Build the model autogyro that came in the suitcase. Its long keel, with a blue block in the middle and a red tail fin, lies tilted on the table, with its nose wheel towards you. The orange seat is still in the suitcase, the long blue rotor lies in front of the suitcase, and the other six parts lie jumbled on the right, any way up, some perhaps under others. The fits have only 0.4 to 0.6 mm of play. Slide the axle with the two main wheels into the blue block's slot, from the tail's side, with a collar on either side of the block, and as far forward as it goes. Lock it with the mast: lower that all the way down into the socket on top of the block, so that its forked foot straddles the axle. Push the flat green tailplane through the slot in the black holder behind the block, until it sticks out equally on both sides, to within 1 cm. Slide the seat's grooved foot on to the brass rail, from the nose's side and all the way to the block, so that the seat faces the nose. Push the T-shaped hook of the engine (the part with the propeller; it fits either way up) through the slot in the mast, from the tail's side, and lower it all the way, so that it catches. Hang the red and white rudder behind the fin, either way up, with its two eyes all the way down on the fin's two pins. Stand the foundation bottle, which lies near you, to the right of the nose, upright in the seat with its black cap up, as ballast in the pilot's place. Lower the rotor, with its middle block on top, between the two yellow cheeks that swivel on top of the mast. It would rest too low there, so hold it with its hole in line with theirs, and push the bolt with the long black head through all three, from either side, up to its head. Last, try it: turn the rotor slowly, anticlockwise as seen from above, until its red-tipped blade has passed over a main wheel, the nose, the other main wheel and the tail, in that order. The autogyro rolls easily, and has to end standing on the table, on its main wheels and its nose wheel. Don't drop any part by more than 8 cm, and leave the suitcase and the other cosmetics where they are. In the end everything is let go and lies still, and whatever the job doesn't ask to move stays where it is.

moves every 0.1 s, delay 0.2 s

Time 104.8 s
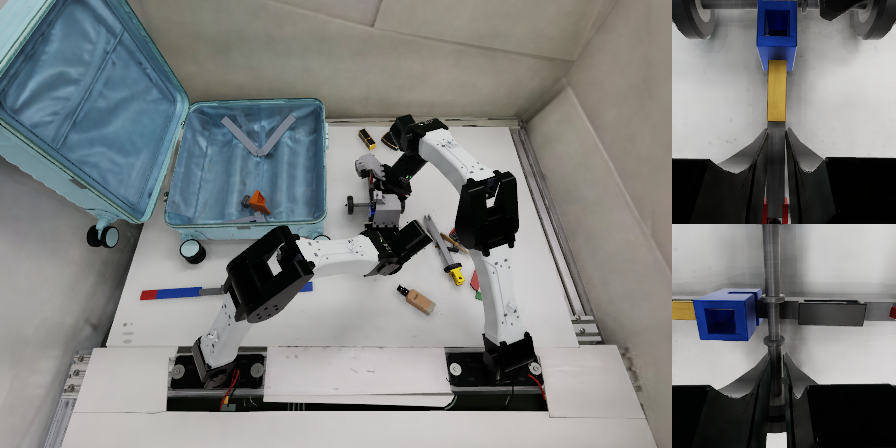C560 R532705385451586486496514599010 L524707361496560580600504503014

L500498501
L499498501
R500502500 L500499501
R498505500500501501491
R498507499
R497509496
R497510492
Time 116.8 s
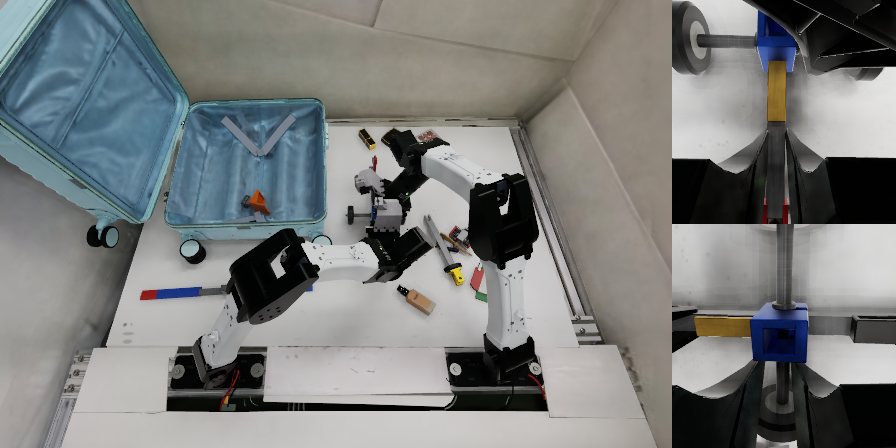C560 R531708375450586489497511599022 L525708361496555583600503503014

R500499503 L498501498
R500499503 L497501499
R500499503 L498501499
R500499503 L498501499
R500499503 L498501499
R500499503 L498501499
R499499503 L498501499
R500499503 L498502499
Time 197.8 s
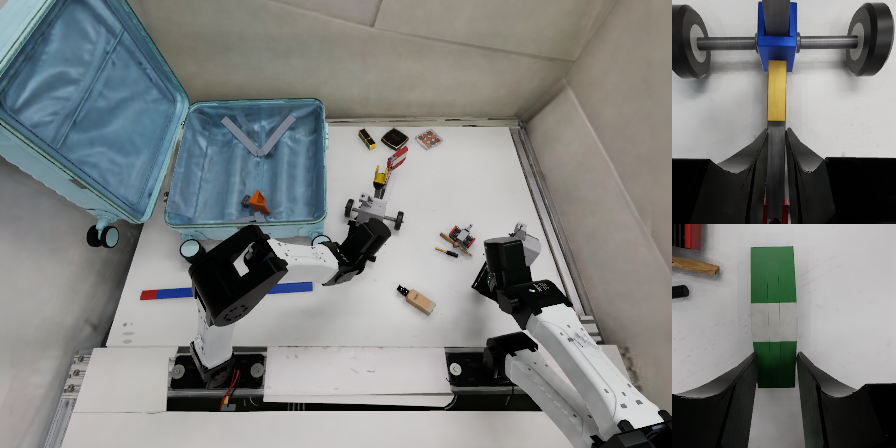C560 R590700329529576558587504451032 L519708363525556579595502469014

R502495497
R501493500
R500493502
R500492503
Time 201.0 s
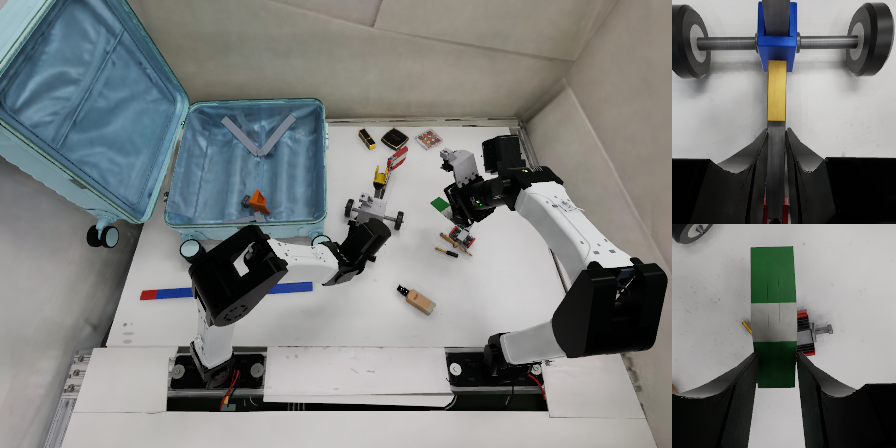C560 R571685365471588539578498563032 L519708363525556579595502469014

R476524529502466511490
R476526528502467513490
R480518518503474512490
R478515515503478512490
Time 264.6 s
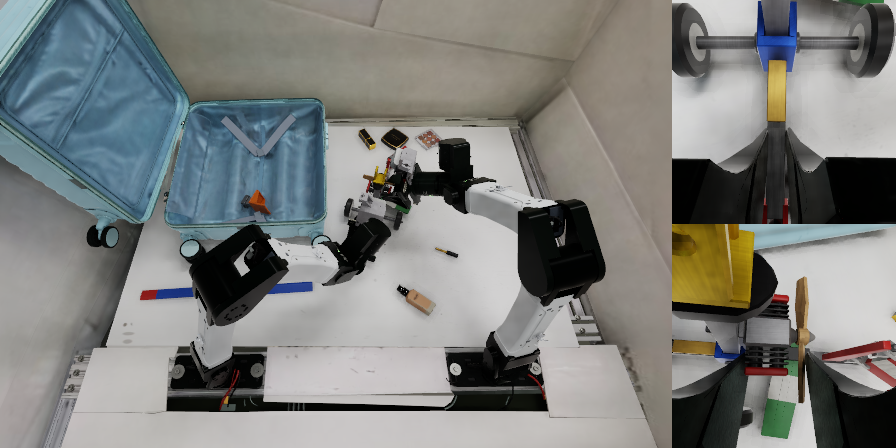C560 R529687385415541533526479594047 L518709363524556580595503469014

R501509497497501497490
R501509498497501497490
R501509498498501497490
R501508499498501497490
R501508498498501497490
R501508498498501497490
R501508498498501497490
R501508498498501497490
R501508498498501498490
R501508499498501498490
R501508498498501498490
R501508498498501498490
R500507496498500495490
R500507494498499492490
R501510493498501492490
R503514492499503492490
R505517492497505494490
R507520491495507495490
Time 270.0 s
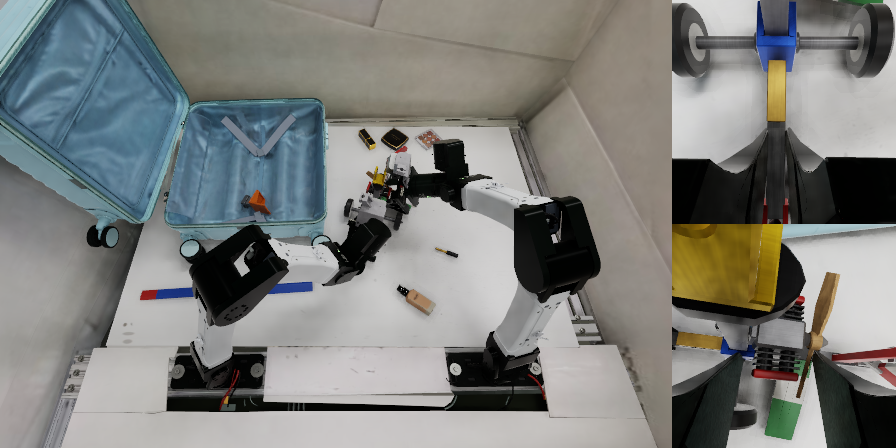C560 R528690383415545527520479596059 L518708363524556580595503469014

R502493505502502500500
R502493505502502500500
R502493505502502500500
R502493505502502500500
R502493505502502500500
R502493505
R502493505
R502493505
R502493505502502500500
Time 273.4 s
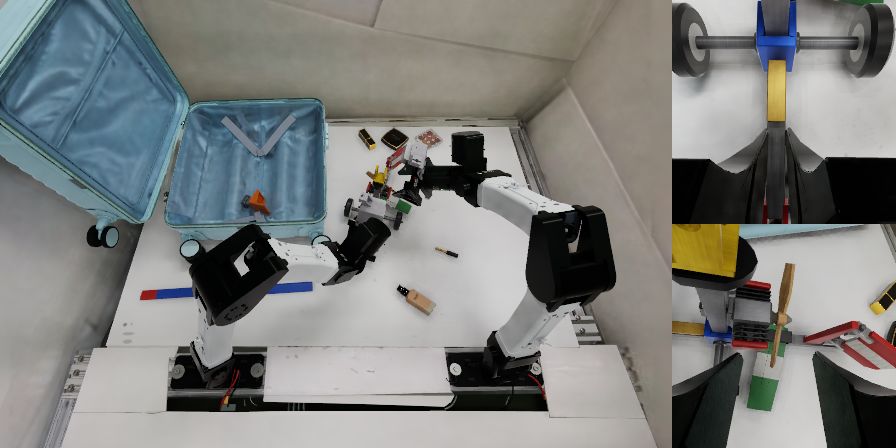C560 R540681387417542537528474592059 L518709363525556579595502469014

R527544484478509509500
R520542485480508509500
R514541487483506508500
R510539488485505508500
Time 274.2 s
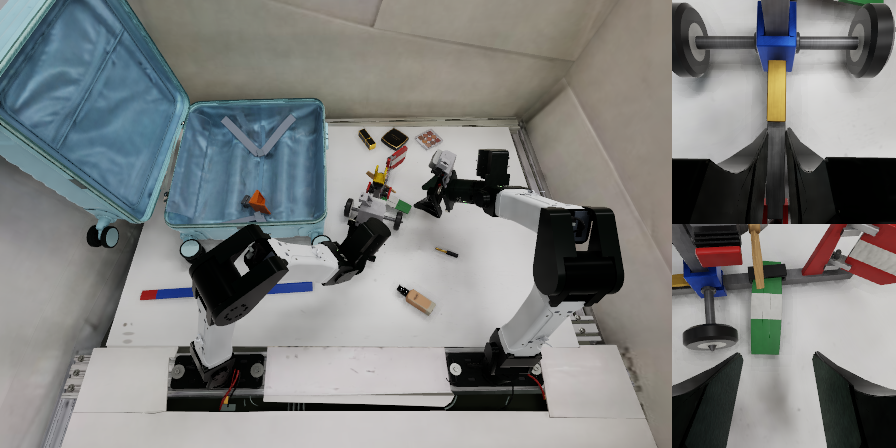C560 R553694384420544542544493590059 L518709363525556579595502469014

R504527487489502506500
R504528487489502506500
R504528487489502505500
R503527486489501505500
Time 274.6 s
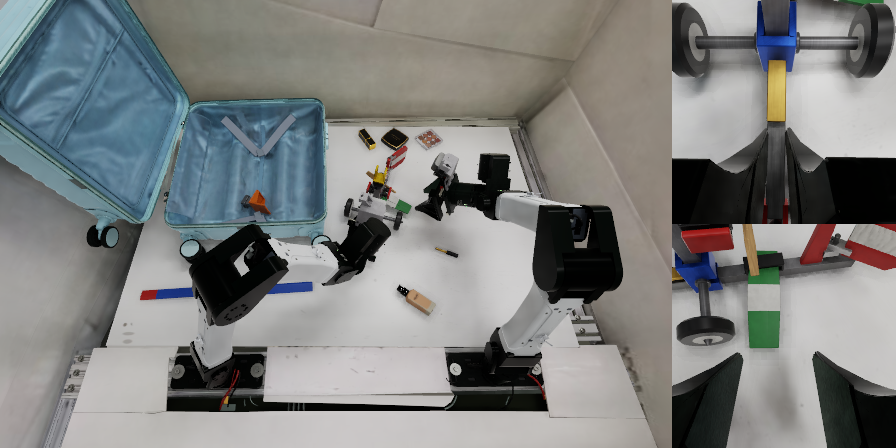C560 R554697384421543543546496589059 L518709363525556579595502469014

R502524487490501505500
R501522487491500505500
R500521486491500504500
R500520487490500504500
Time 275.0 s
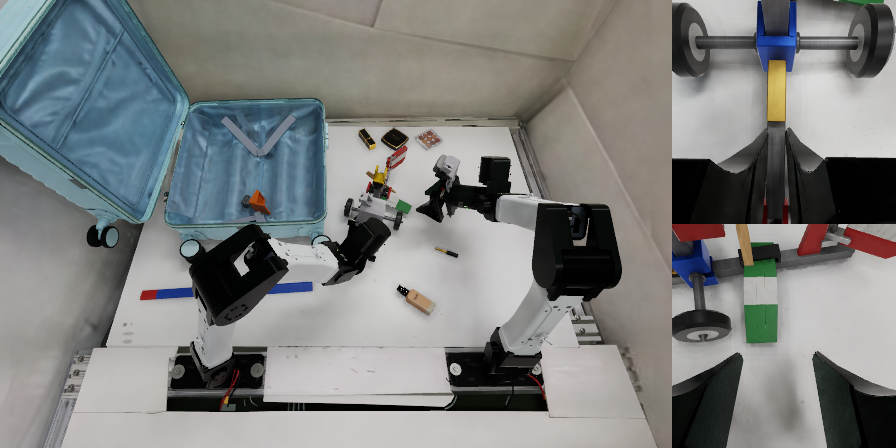C560 R555698384421543544548497588059 L518709363525556579595502469014

R499520486490500504500
R499520486490500504500
R500518487491499504500
R500511492494499503500
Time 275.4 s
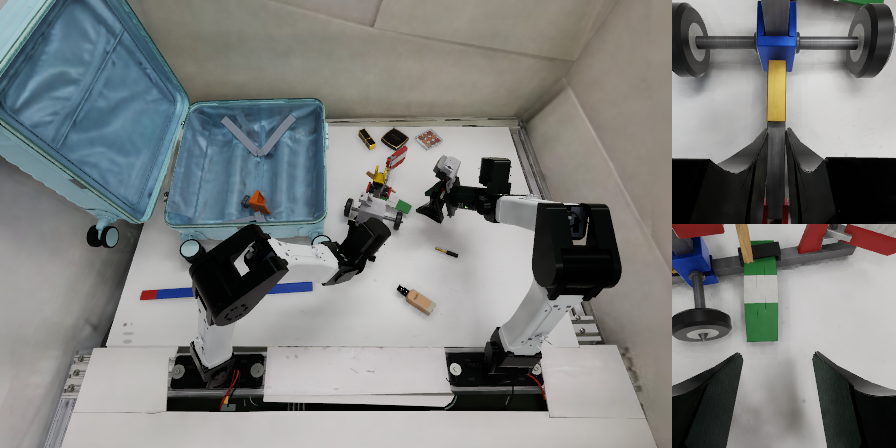C560 R555700383421543543548501588059 L518709363525556579595502469014

R500503496497499502500
R499500498
R499499498
hold
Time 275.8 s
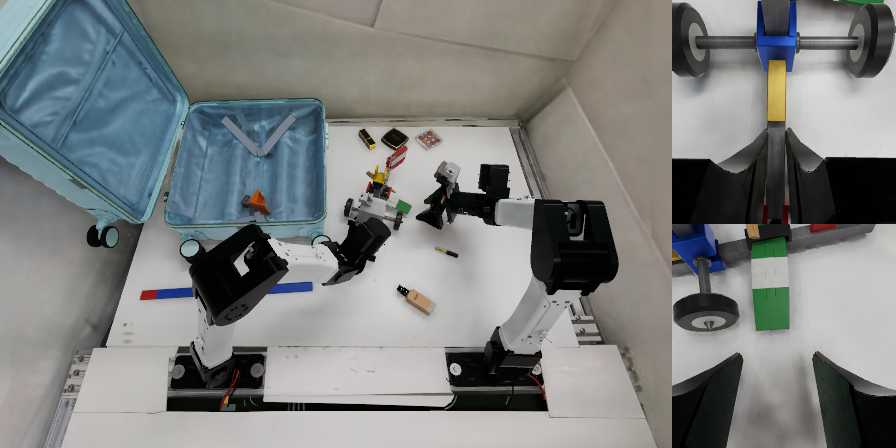C560 R556703381419543541547506588059 L518709363525556579595502469014

hold
hold
R500499502
R500498502
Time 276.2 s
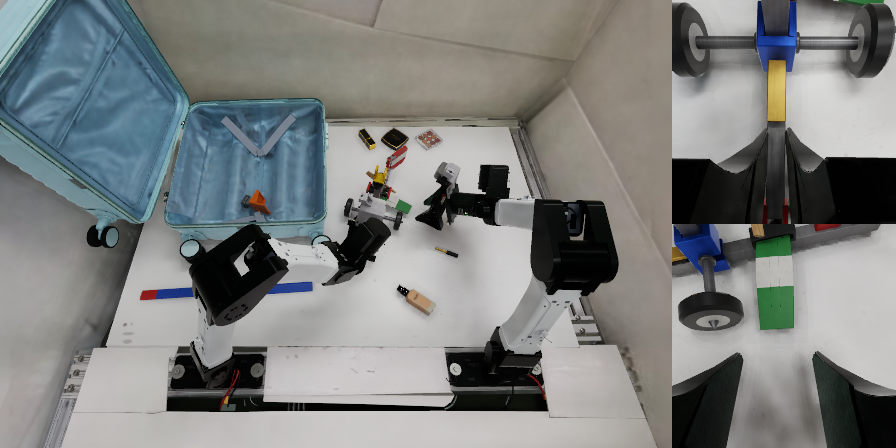C560 R555704380419543539547508588059 L518709363525556579595502469014

R500498502
R500498503
R500498503
R495500505503500500488
R490502507505499500488
R488503509506499501491
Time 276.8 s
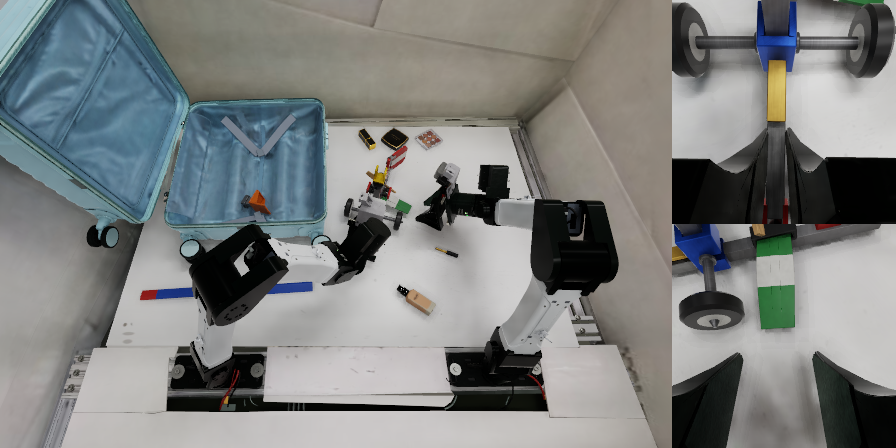C560 R555704380419543539547508588058 L518709363525556579595502469014

R485506509506499502500
R483509508505499502500
R482509508505499502500
R482510507504499501500
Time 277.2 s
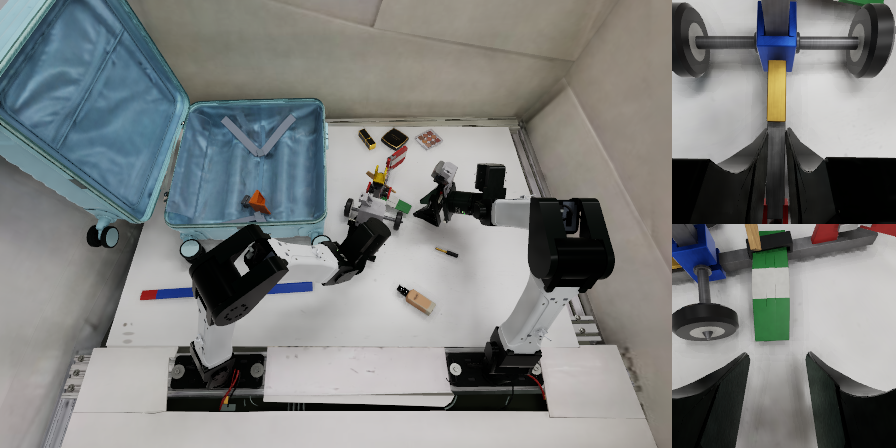C560 R553704383418540541546504589048 L518709363525556579595502469014

R483509507503500501500
R486508506
R490507506
R492506507
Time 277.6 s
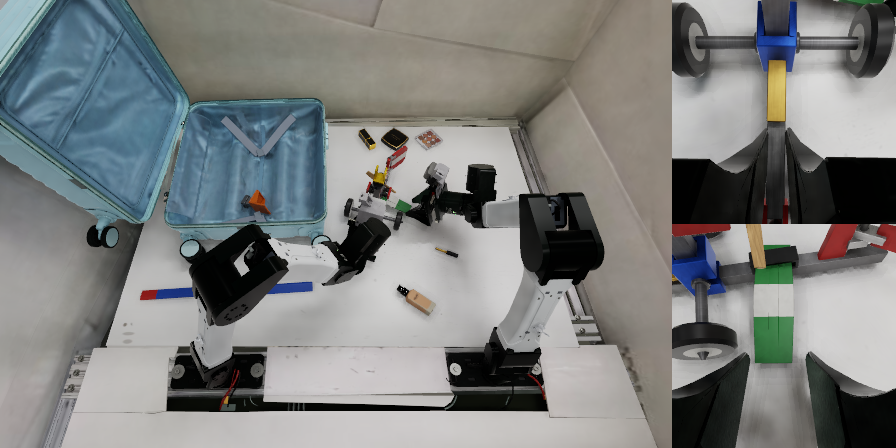C560 R548706385416537540544502590048 L518709363525556579595502469014

R493506507
R491507508
R491506509502502498500
R492505508
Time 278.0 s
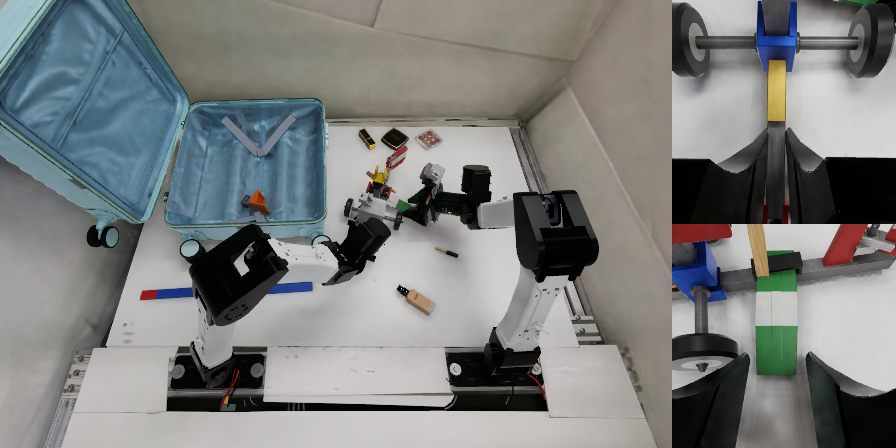C560 R546707385416537540544503590048 L518709363525556579595502469014

R493502507
R495501505
R495501505
R496501505
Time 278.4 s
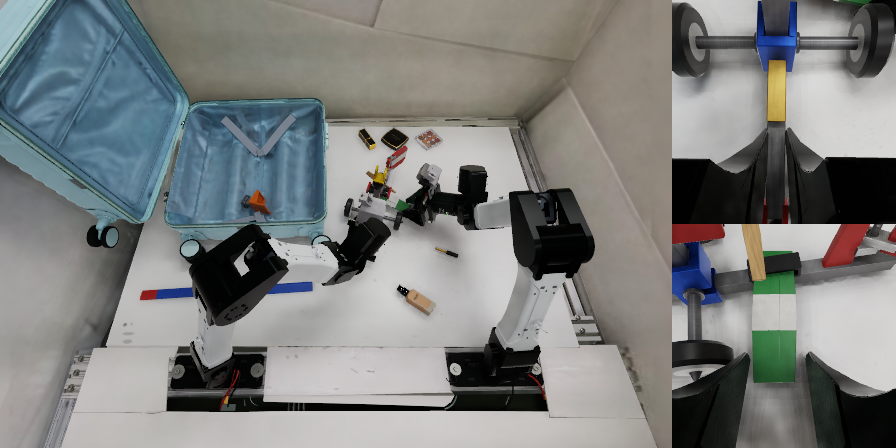C560 R545708386416537540544502590048 L518709363525556579595502469014

R496501505
R497500504
R498500503
hold
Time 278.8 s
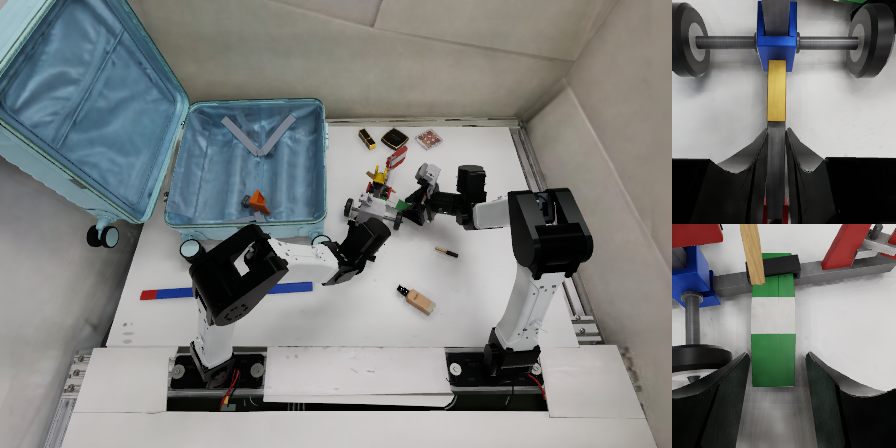C560 R544708387417537541544501590048 L518709363525556579595502469014

hold
hold
R501500501500500500460
R501500500500500500460
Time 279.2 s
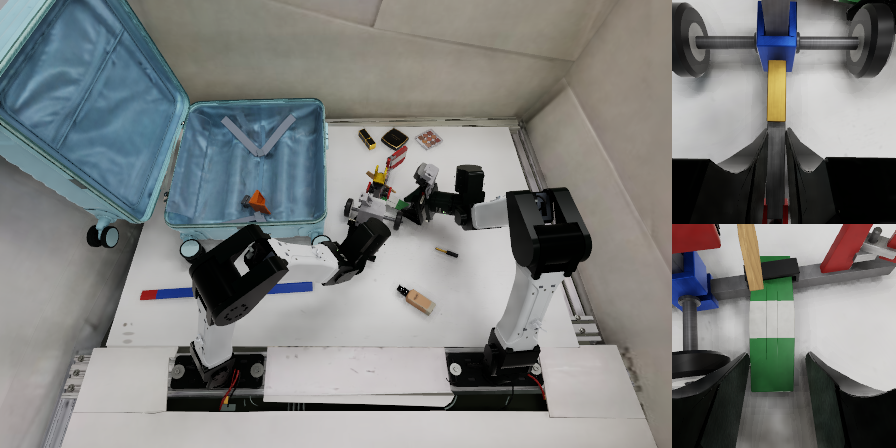C560 R544708387417537541545501589048 L518709363525556579595502469014

R501500500500500500464
R501500500500500500468
R501500500500500500468
R501500500500500500468
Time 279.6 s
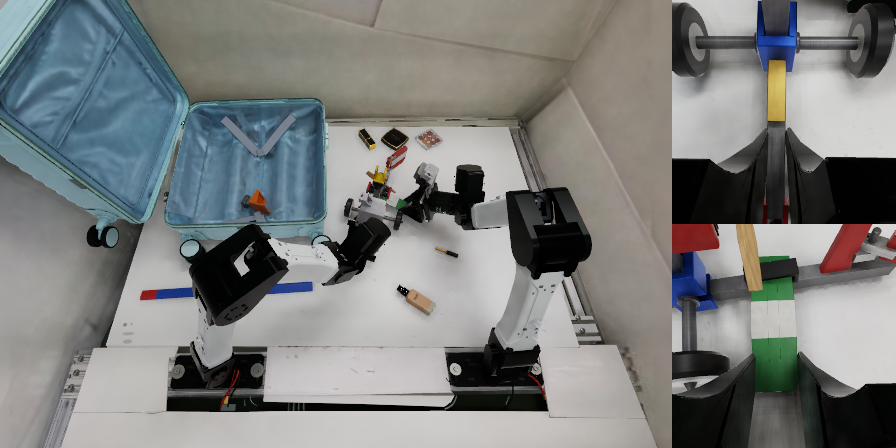C560 R544708387417537541545501589033 L518709363525556579595502469014

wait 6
R500499501499499499490
hold
R500498502499497498490
R500498502500497497490
R500498502500496496490
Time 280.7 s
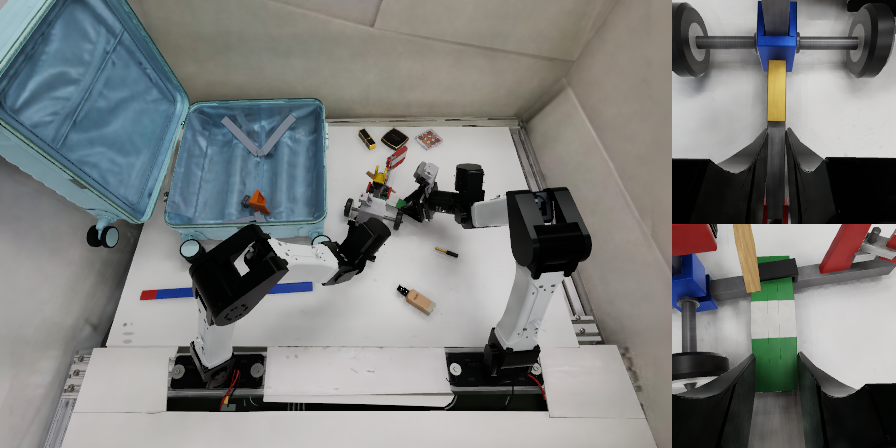C560 R544708387417538541545502590033 L518709363525556579595502469014

R500498502500496496490
R500498502500496496490
R500498502500496496490
R499498502501495495490
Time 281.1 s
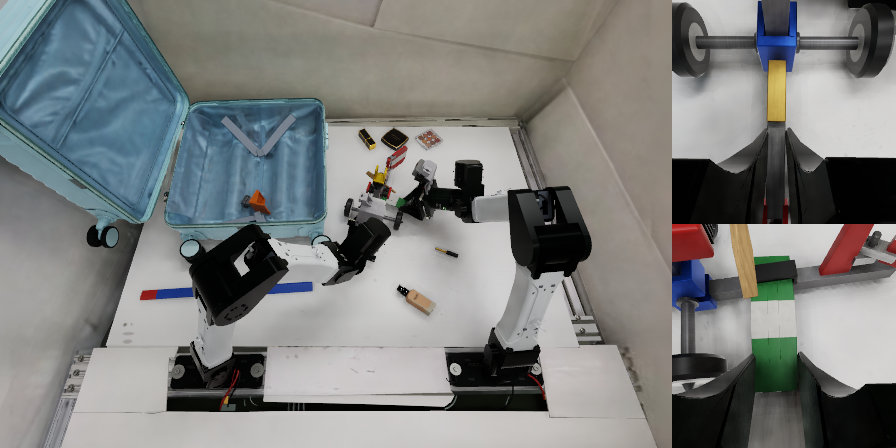C560 R544708388417541538542502591033 L518709363525556579595502469014

R499498502501495495490
R499498502501495495490
R499498502501495495490
R497498502501496496490
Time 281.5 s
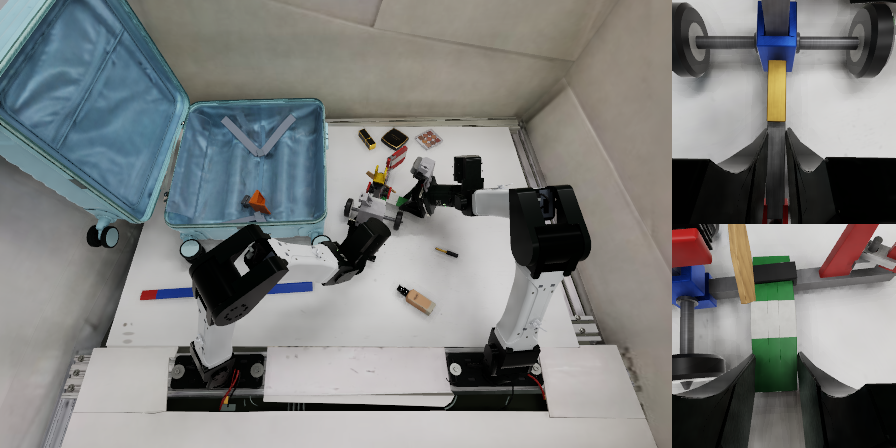C560 R544707389417545534539501592033 L518709363525556579595502469014

R496498503501496496490
R491499504501497497490
R487499505501497497490
R485500506502498498490
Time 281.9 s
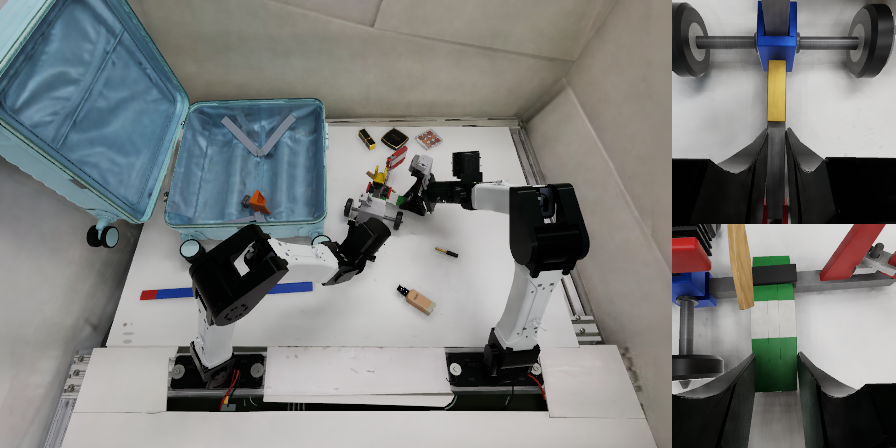C560 R543707389417547531536502593033 L518709363525556579595502469014

R486500506
R488500505
R491500504
R491500504
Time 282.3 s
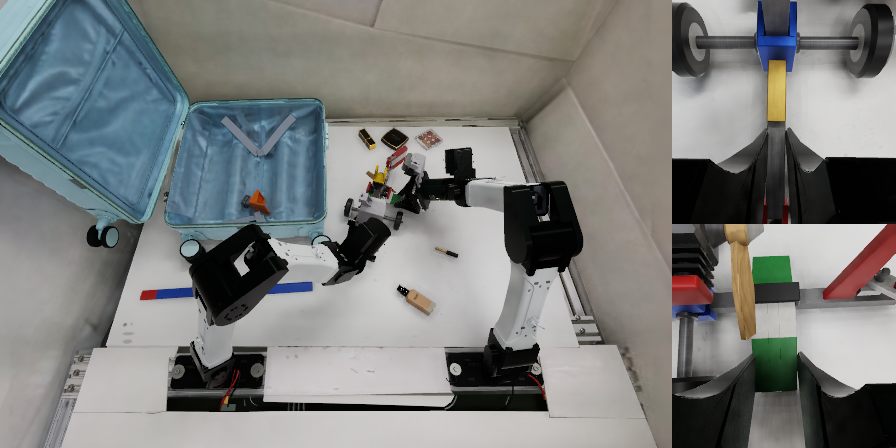C560 R539707391417548530534500594033 L518709363525556579595502469014

R490500504
R489500505
R490500504
R493500503
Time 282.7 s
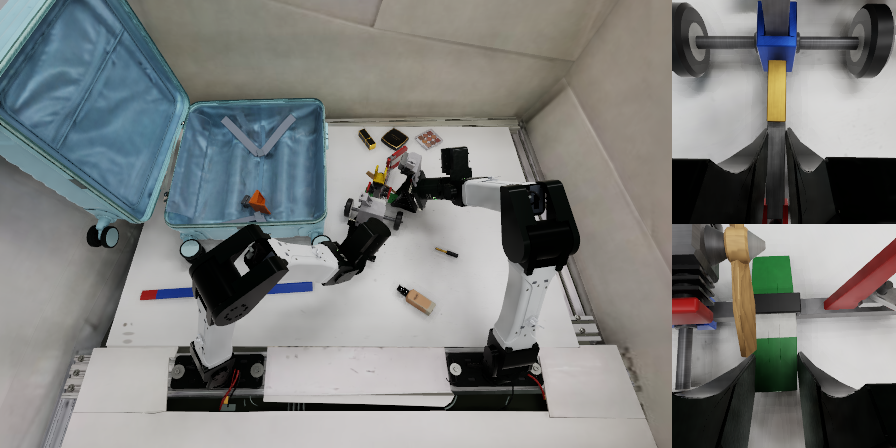C560 R537707391417548530533499594033 L518709363525556579595502469014

R496500502
R497500502
R497500502
R498500502
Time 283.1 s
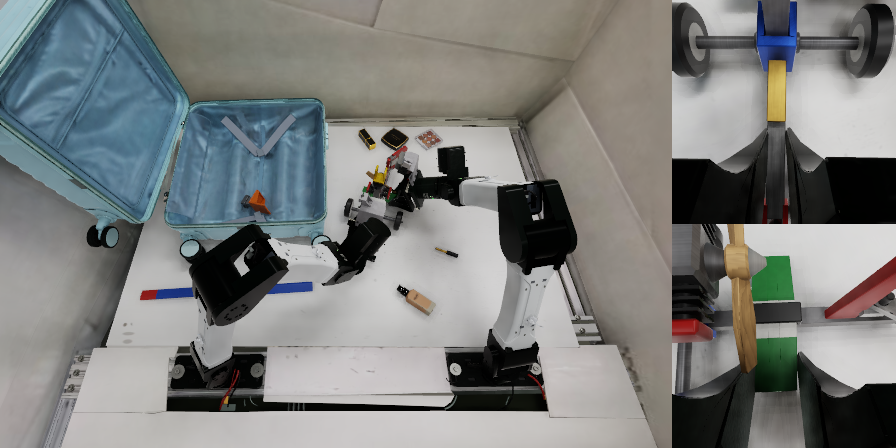C560 R536707392417548530534499594033 L518709363525556579595502469014

R499500502
hold
hold
hold
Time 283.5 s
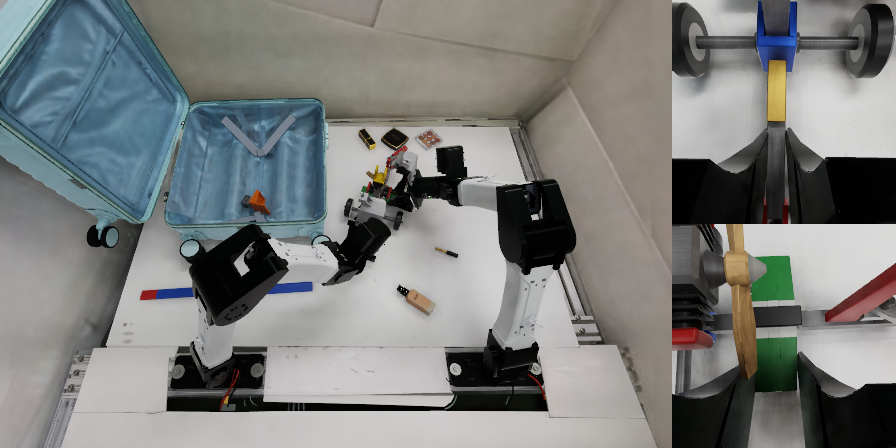C560 R535707392418548530534500594033 L518709363525556579595502469014

R501500501501500499514
R501499501501500499513
R501499501501500499513
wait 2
R499500498
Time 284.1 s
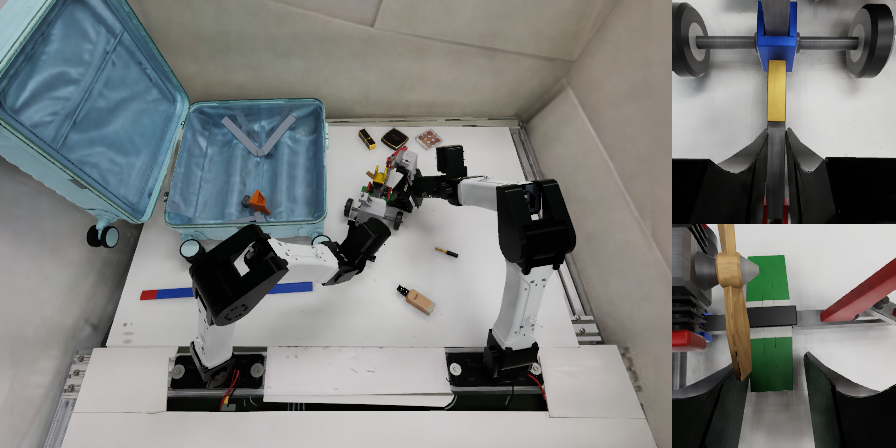C560 R536706393418549531535498594045 L518709363525556579595502469014

hold
R499500498
R499500498
R499500498
R499500498
R499500498
R499500498
R499500498
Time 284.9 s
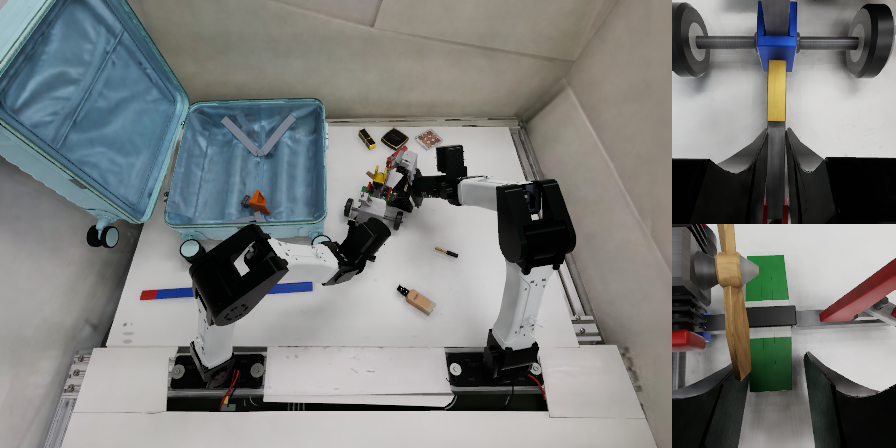C560 R535707393418549531534498594045 L518709363525556579595502469014

R499500498
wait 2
R511495495
R519491493
R522489493
R525486492499501500500
R524483492
R520482490
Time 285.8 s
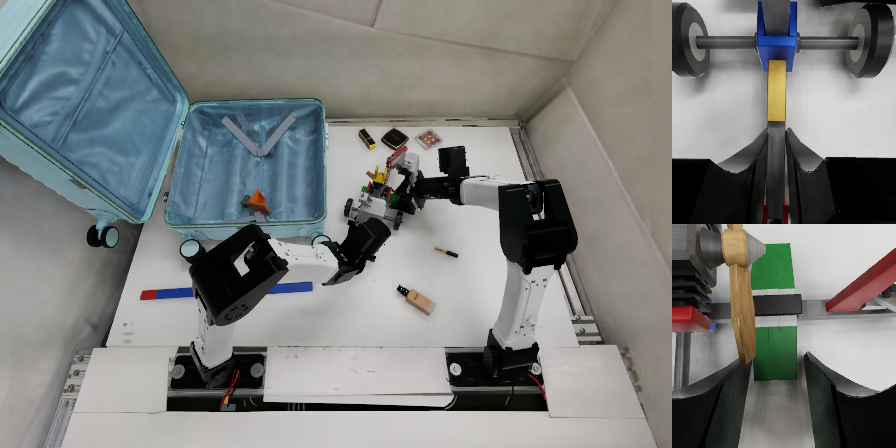C560 R539707391418550529534500594045 L518709363525556579595502469014

R516484490500499500500
R514488489
R513490490
R513489491
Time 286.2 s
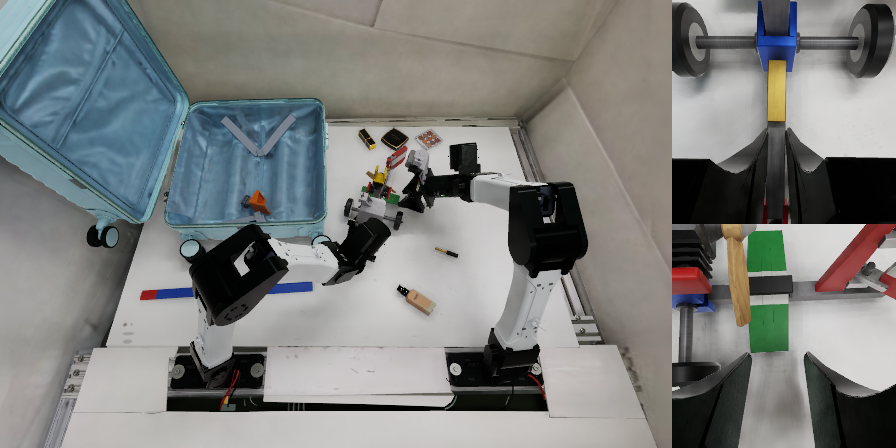C560 R543704390419551529533500594045 L518709363525556579595502469014

R514487493500500501500
R513486493
R510487494
R507488496
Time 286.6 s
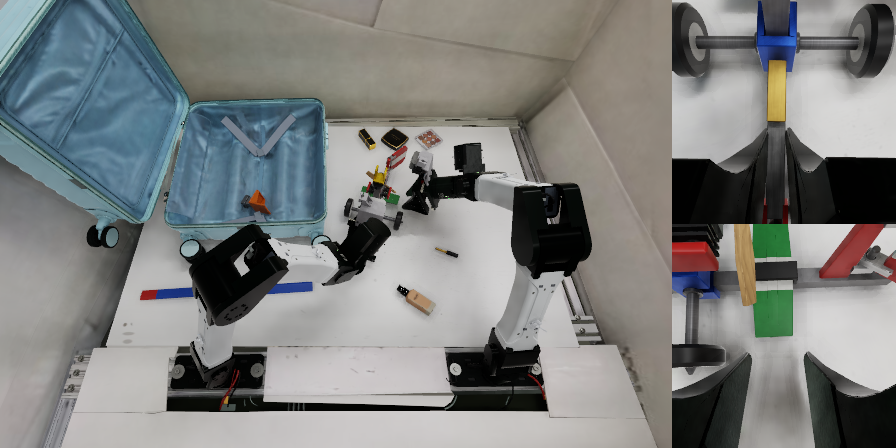C560 R546704388419551528533501594045 L518709363525556579595502469014

R505488497
R504488498
R504488498
R504488498
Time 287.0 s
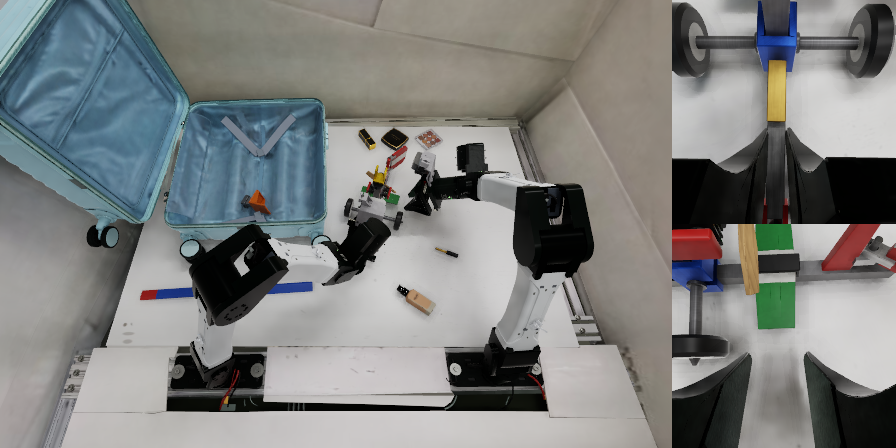C560 R547704388419552527533502594045 L518709363525556579595502469014

R504489499
R503494498
R502501497
R500505496
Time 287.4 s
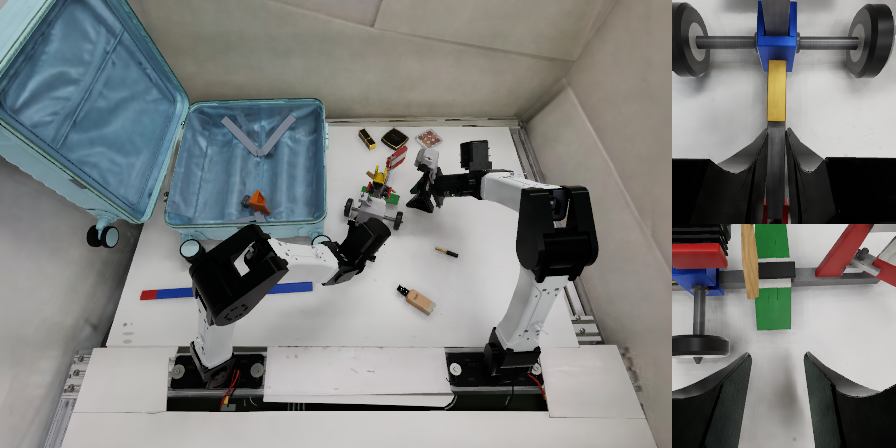C560 R548700388418550529533499594045 L518709363525556579595502469014

R500505497
R500503499
hold
hold
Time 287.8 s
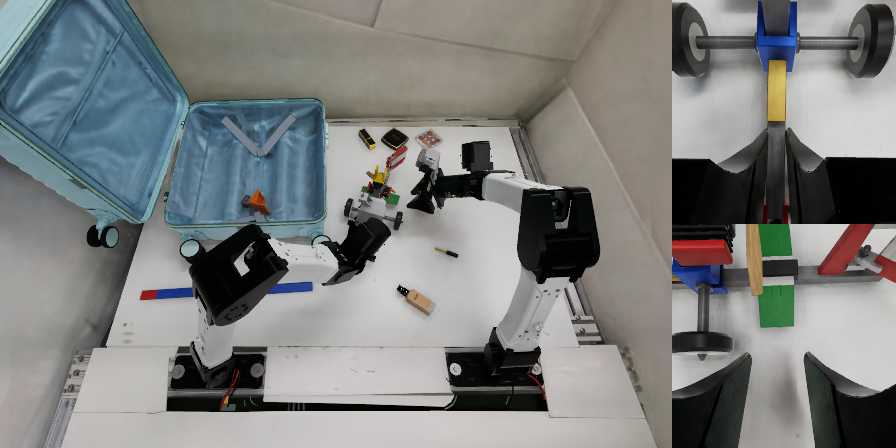C560 R548700387418550528533501594045 L518709363525556579595502469014

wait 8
R494503503500499499506
R487505505500498499506
R483507507
R480509510500498500500
R479509513
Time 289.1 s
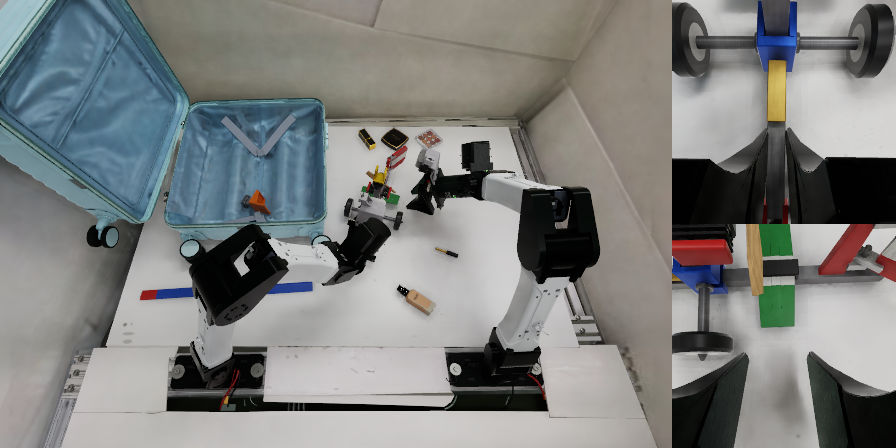C560 R547701387418550527532501595050 L518709363525556579595502469014

R482506516
R485504516
R488502515
R489502515502502499500
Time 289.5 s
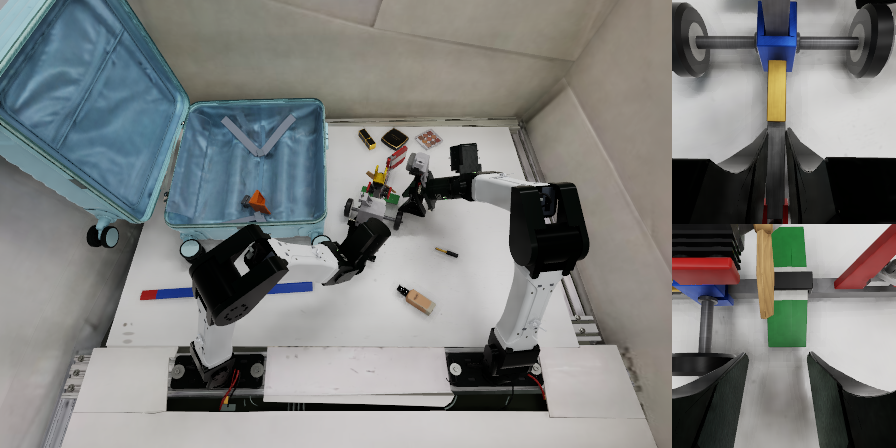C560 R542704387417550524529503596050 L518709363525556579595502469014

R490503515502502499500
R489504514502502498500
R490505513501502498500
R492504512501502498500
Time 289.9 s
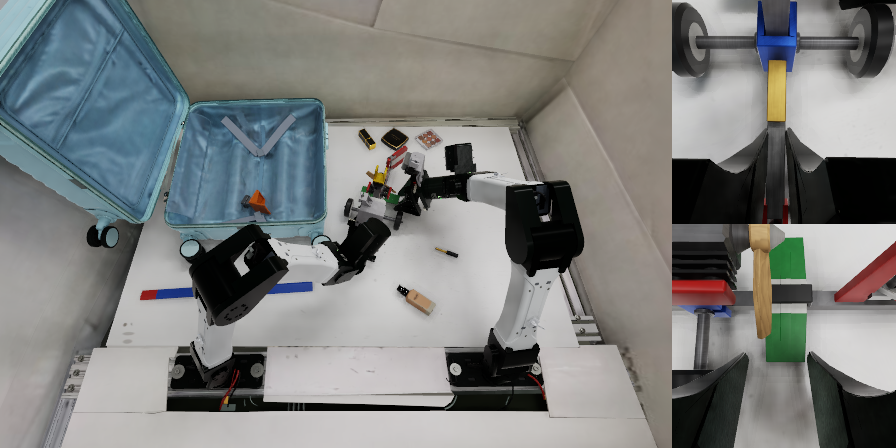C560 R539705389416549524529502596050 L518709363525556579595502469014

R494502512501502499500
R496502510501503499500
R496501510502503499500
R497501510502502499500
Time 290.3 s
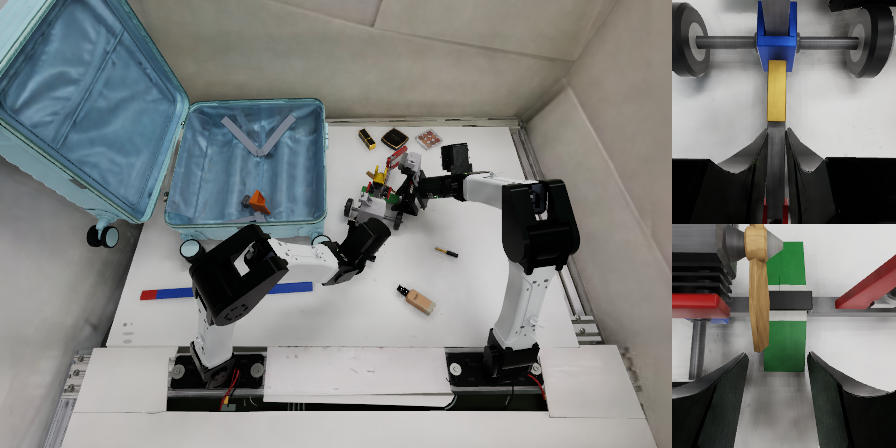C560 R538706389416550524529502596050 L518709363525556579595502469014

R497502509501502498500
R497502507
R498501506
R500499504
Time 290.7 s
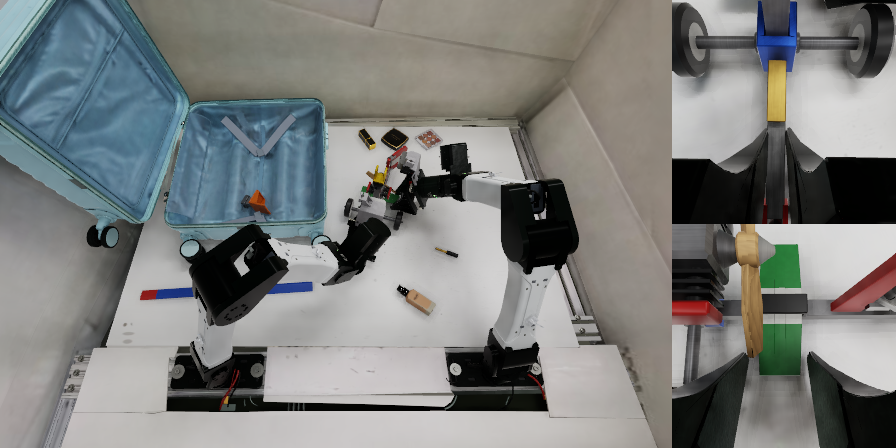C560 R537706391417550525530502595050 L518709363525556579595502469014

R501499503
hold
hold
hold
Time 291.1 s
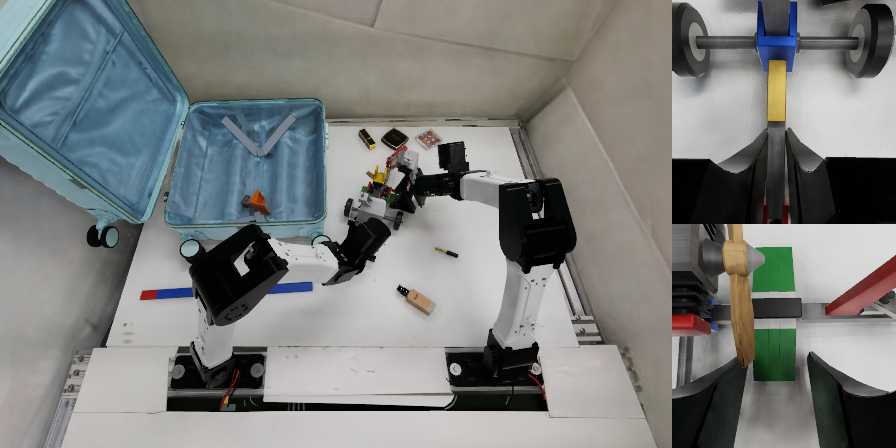C560 R537706392418551526531501595050 L518709363525556579595502469014

hold
R501500499500500500474
R501500499500500500474
R501500499500500500481
